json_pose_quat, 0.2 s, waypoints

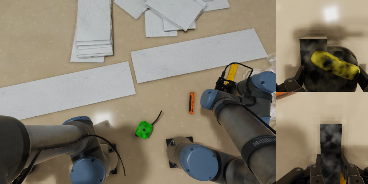R 249 -440 14, 0 1 -100, 86 -50 0, 32. L 15 563 20, 0 0 -100, 98 -22 0, 82. Camera 146 8 761, 24 -2 -97, -10 -100 0
{"right": {"position": [0.249, -0.440, 0.014], "rotation": [0.003, -0.867, -0.498, -0.001], "gripper": 0.032}, "left": {"position": [0.015, 0.563, 0.020], "rotation": [0.002, 0.780, 0.626, 0.000], "gripper": 0.082}}

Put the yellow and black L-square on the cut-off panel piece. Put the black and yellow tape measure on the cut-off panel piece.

{"right": {"position": [0.233, -0.431, 0.026], "rotation": [0.020, -0.867, -0.498, 0.009], "gripper": 0.000}, "left": {"position": [0.014, 0.565, 0.037], "rotation": [0.000, 0.780, 0.626, 0.000], "gripper": 0.043}}
